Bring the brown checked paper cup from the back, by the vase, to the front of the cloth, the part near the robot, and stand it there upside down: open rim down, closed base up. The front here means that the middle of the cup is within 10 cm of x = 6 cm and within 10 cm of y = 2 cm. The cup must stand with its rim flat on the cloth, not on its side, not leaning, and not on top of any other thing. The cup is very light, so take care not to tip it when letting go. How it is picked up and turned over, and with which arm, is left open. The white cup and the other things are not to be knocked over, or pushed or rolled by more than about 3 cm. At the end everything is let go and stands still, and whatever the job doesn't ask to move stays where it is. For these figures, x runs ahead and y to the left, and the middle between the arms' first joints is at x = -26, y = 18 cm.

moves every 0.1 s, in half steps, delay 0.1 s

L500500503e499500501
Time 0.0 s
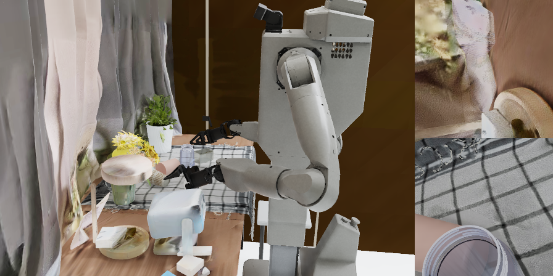C519 R483682756409539515528531591090e632667706 L463681629408539509539592496089e581639542

R497500494 L500506506504500498500e497504503
R497500494 L499508516508500497500e495506506
L497510524515500495500e492512509
L494510533518500495500e488516513
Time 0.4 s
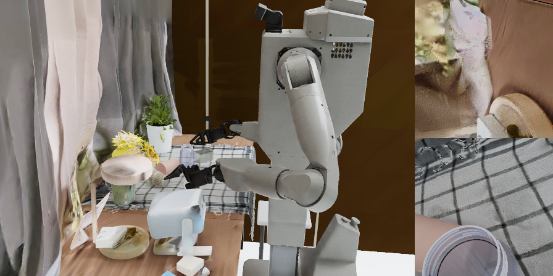C519 R483682756409539515528531591090e632667706 L463682631409540511540591500089e580640542

L493510537521500495500e484518515
L490510546525500493500e479520519
L489510553528500491500e475522521
L486508558531498490500e471526525
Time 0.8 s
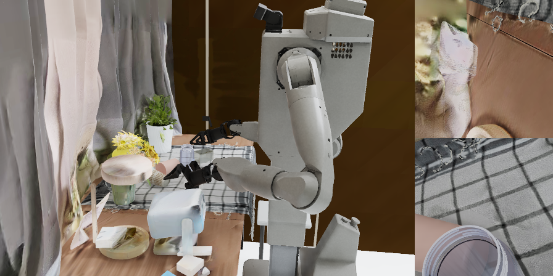C519 R483682756409539515528531591090e632667706 L463684640411543518545588515089e577644546

L485504563535498492500e468526528
L482502566536496490500e466526528
L484502567535496489500e461526530
L483498571536494490500e459524533
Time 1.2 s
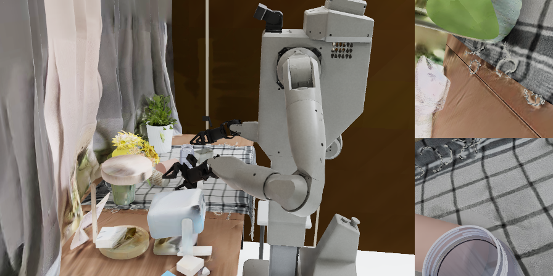C519 R483682756409539515528531591090e632667706 L461686655415545529553575539089e570649552

L483494571538492489500e454524534
L483496571538492486500e453522536
L481492570536492485500e450520536
L481494570535490483500e449518537
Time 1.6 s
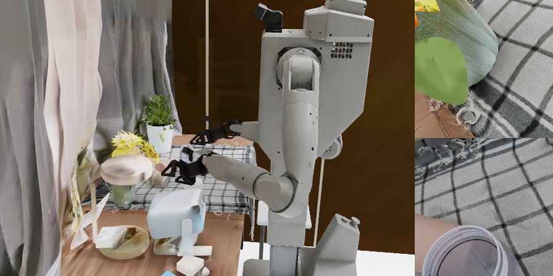C519 R483682756409539515528531591090e632667706 L459686669418545536557556560089e561653558

L483494569532490483500e449516537
L485496566529490483500e447514536
L487496561528488482500e449510534
L488498557525488482500e449508534
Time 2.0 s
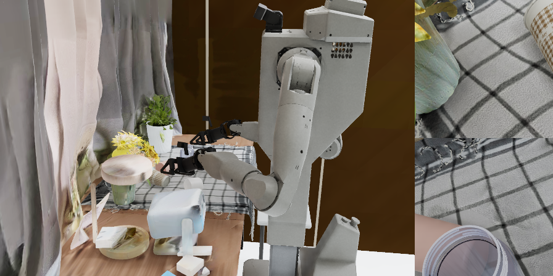C519 R483682756409539515528531591090e632667706 L458686683422548540559533574089e552656565

L491500554522490482500e450506533
L495502550518490481500e453502533
L496504543515490481500e456502530
L497502541514490483500e457500528
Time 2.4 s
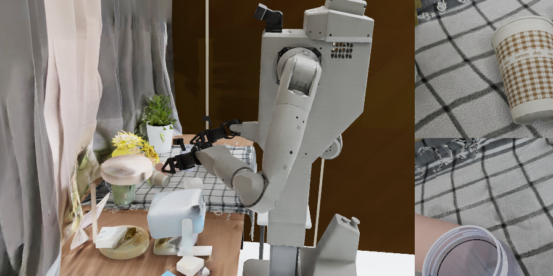C519 R483682756409539515528531591090e632667706 L458687692426553542557515581089e544657570

L497504535509490484500e463498525
L500506530508492486500e467498524
L499506524507494487500e472498518
L501506517504496490500e479496513
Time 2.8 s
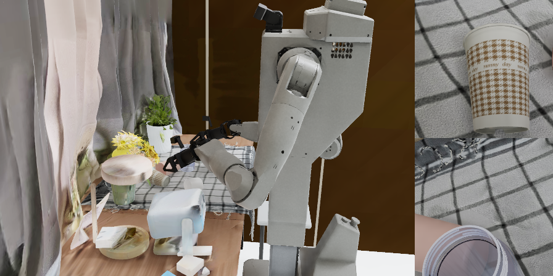C519 R483682756409539515528531591090e632667706 L459688699430558542553503585089e537657575

L499506510501496493500e485498510
L499504504e492498506
L499504501e497500503
L500506497
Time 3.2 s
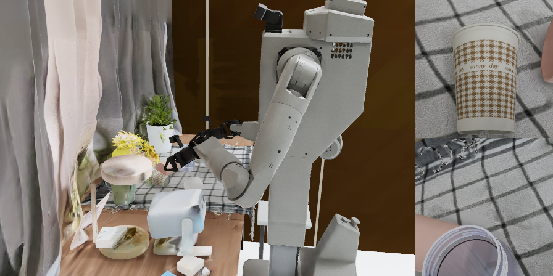C519 R483682756409539515528531591090e632667706 L459688702432560542552499585089e534656577

L500506497
L501506496
L500506494
L500504497
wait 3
L493514504
L486524509
L477542516
L467550524503502503500e503520535
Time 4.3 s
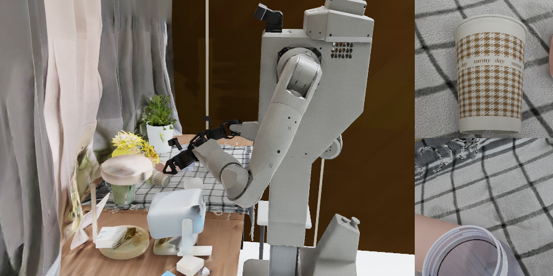C519 R483682756409539515528531591090e632667706 L457694702432561541551499586089e534657580

L461554527e501522542
L464560527
L468560528
L467556529
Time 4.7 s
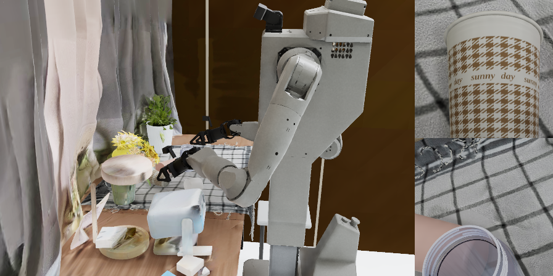C519 R483682756409539515528531591090e632667706 L450704706432560542552499586089e533660585

L470534521500500503495
L478516515500500503495
L490502510501500501494
L495498506501500501494
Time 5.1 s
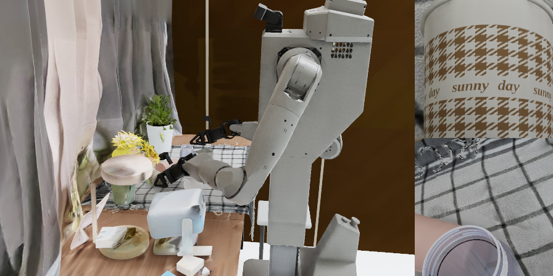C519 R483682756409539515528531591090e632667706 L446711709431560542551499586083e532661591

L499498504501500501494
L499498504500502500494
L499498501500502500494
L499498501500500500494
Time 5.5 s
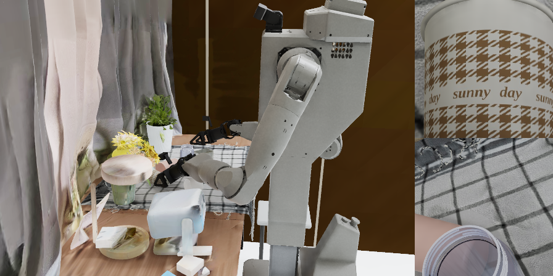C519 R483682756409539515528531591090e632667706 L445711710431559542551499586074e531661591

L499498501500500500494
L500498503500500500494
L501500501500500500494
L500500500500500500494
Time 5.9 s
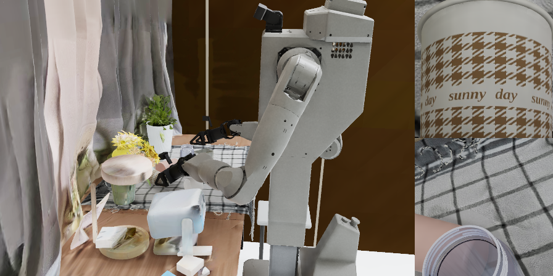C519 R483682756409539515528531591090e632667706 L445711710431559542552499586064e531661592

L500500500500500500494
L500500500500500500494
L500500500500500500495
L500500500500500500495
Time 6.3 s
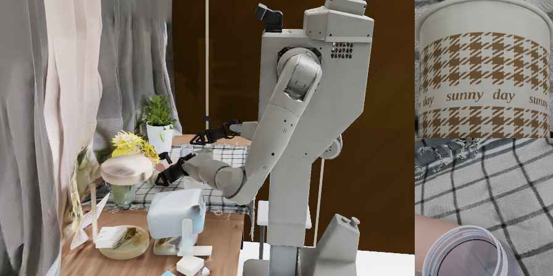C519 R483682756409539515528531591090e632667706 L445711710431559542552499586060e531661592

L500500500500500500507
hold
hold
hold
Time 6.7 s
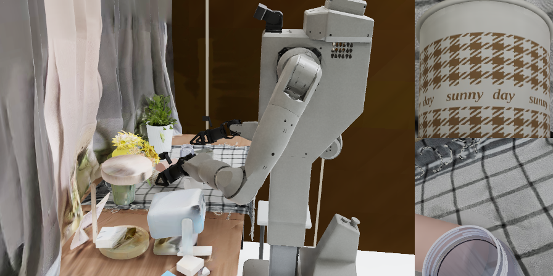C519 R483682756409539515528531591090e632667706 L445711710431559542552499586060e531661591

L505484494499504507500
L510468490498508511500
L516450485495514517500
L515440481492518523500
L518430484490524529500
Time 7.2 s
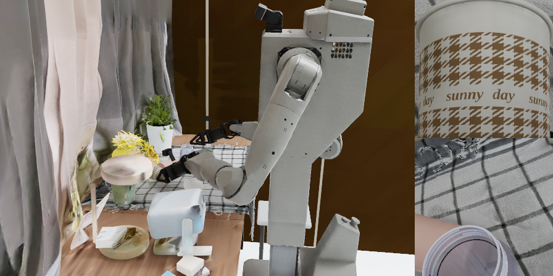C519 R483682756409539515528531591090e632667706 L448705709429554545557506582060e531659586

L519428488488528530500
L524432492484536535500
L525434496480540536500
L527442498476544538500
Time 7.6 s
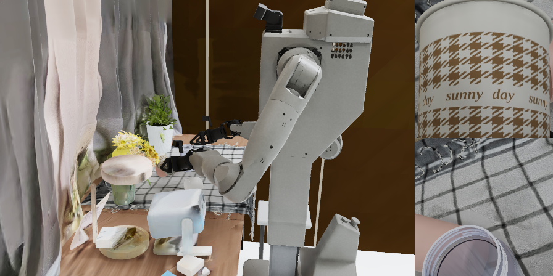C519 R483682756409539515528531591090e632667706 L454692708430543557571528565060e526651576

L530444503474546539500
L533454506469548542500
L537462507465548544500
L540472510463550545500
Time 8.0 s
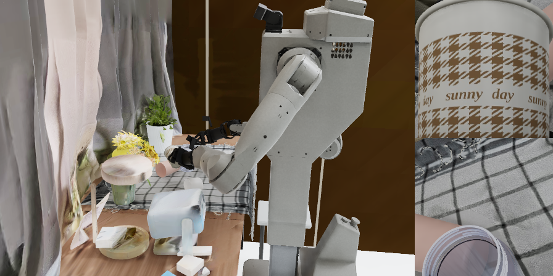C519 R483682756409539515528531591090e632667706 L464685710441539571575559530060e518639568

L539476511462552547500
L540484513458552551500
L544488514454554555500
L550494517450556560500e462464511
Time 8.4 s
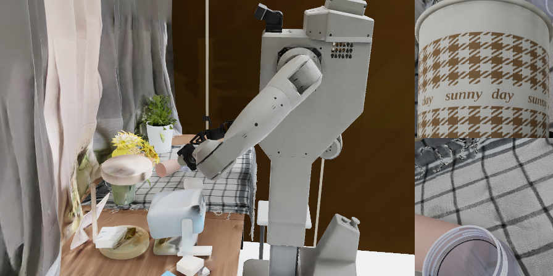C519 R483682756409539515528531591090e632667706 L473684712455544578556582487060e509628566

L553498522447560565500e462470520
L560506523446562570500
L572522523440564570500e449470543
L562514528440564576500
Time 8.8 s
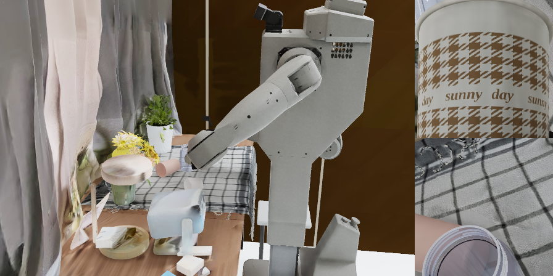C519 R483682756409539515528531591090e632667706 L483687713464554576515584448060e502622569

L555508535443564578500e475512550
L563518535443562576500e485528554
L570528533443560573500e494542560
L573536533446556564500e498548564
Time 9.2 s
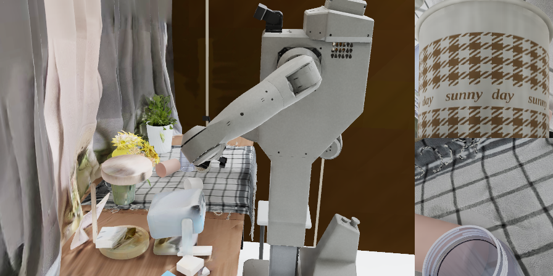C519 R483682756409539515528531591090e632667706 L490689718464562570462558428060e497622577

L571534536450550557500e501552566
L565532536462538541500
L558534529470530529500
L539530520475522521500e517544538
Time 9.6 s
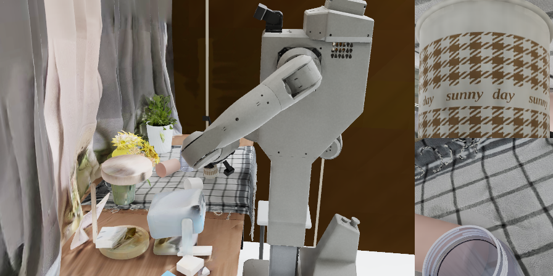C519 R483682756409539515528531591090e632667706 L503696723461570560426515434060e497630588

L523522519481514518500e525544526
L519520506490506507500
L517516499
L506502500
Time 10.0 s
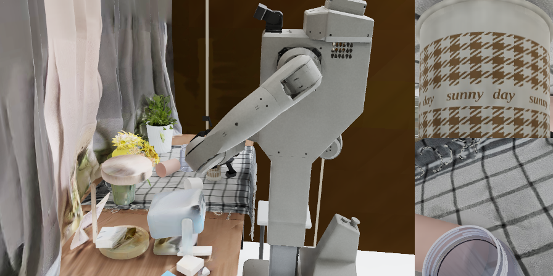C519 R483682756409539515528531591090e632667706 L507700726458572556420499440060e499636594

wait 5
L500506500
L500512500
L500514500e536534485
L501514501e547544481
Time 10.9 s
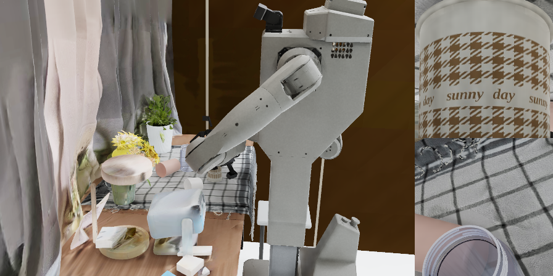C519 R483682756409539515528531591090e632667706 L506700726458571556420499441060e501638593

L510522495
L519532491497502494500
L511524497e542536487
L506522497e552542485
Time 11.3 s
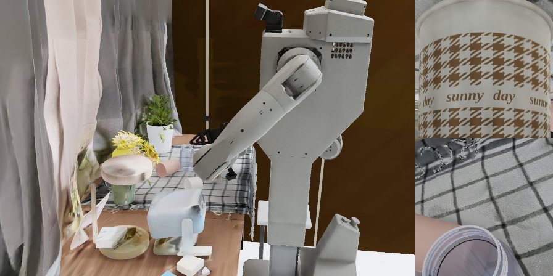C519 R483682756409539515528531591090e632667706 L506701727458571557420500441060e507643591

L511528491e558546485
L522532491
L500500500500500500500
L500500500
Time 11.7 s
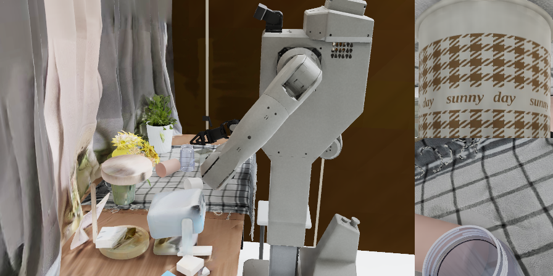C519 R483682756409539515528531591090e632667706 L504701727456569557420499440060e513648589

hold
L504506498
L506506500499500499530
L504506498499500499530
L504504498500500500520
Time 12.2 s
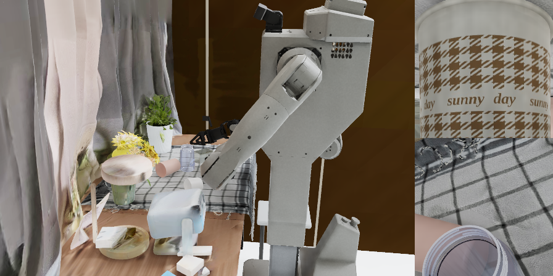C519 R483682756409539515528531591090e632667706 L504702727456569557420499440078e513648589

hold
hold
hold
hold
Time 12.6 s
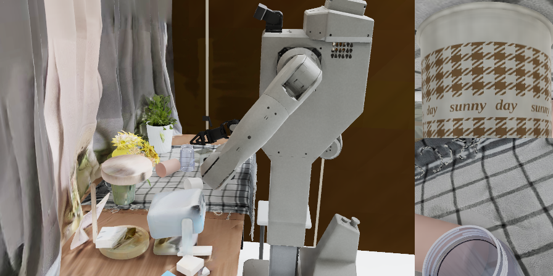C519 R483682756409539515528531591090e632667706 L504702727456570557420499440089e514648589

L501486499
L503472497
L507436493e519508482
L507406490e522508479
L512394487
L525404485
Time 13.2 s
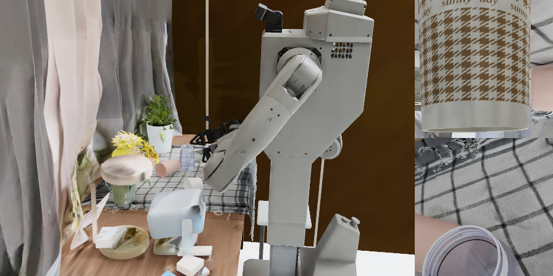C519 R483682756409539515528531591090e632667706 L505686725456570557421499439089e515649587

L510438493
L496470499
L493498499
hold
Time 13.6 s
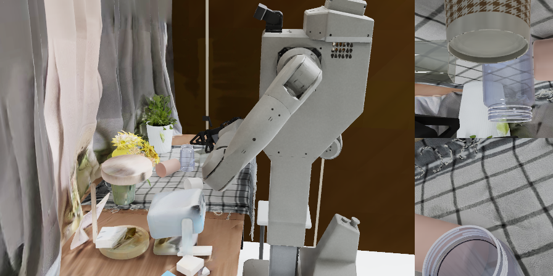C519 R483682756409539515528531591090e632667706 L506678724456569557420499440089e514647586

hold
hold
hold
hold
